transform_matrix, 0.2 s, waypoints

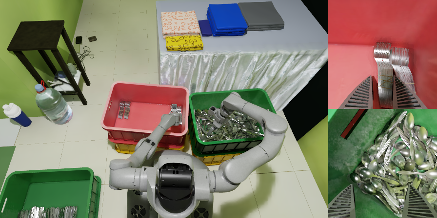R 464 -303 190, 3 4 -100, 69 -72 -1, 119. L 668 -17 34, 57 -1 -82, -1 -100 0, 45. Camera -197 41 1481, 54 1 -84, 3 -100 1
right matrix: 0.718 0.695 0.034 0.464 0.694 -0.719 0.041 -0.303 0.053 -0.006 -0.999 0.190; gripper: 0.119
left matrix: 0.821 -0.013 0.571 0.668 -0.012 -1.000 -0.006 -0.017 0.571 -0.002 -0.821 0.034; gripper: 0.045

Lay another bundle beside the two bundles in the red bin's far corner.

right matrix: 0.718 0.695 0.035 0.463 0.693 -0.719 0.041 -0.302 0.054 -0.005 -0.999 0.190
left matrix: 0.818 -0.013 0.575 0.666 -0.010 -1.000 -0.008 -0.021 0.575 0.001 -0.818 0.032; gripper: 0.046
